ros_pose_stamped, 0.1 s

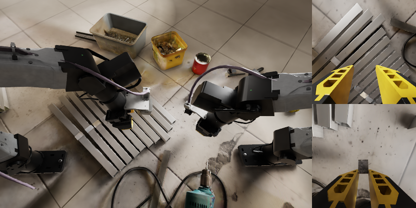R 100 -177 43, 11 14 -98, 79 -61 0, 18. L 124 76 83, -7 -29 -95, -100 3 7, 46. Camera -86 0 547, 49 -2 -87, -3 -100 1
right_pose: {position: {x: 0.0999, y: -0.1770, z: 0.0428}, orientation: {x: -0.893, y: -0.440, z: -0.081, w: 0.039}}
right_gripper: {position: 0.0179}
left_pose: {position: {x: 0.1240, y: 0.0763, z: 0.0828}, orientation: {x: 0.693, y: -0.705, z: 0.081, w: 0.130}}
left_gripper: {position: 0.0464}

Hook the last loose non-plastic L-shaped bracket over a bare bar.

right_pose: {position: {x: 0.0818, y: -0.1850, z: 0.0229}, orientation: {x: -0.832, y: -0.549, z: -0.065, w: 0.040}}
right_gripper: {position: 0.0000}
left_pose: {position: {x: 0.1150, y: 0.0333, z: 0.0973}, orientation: {x: 0.563, y: -0.798, z: 0.118, w: 0.179}}
left_gripper: {position: 0.0484}
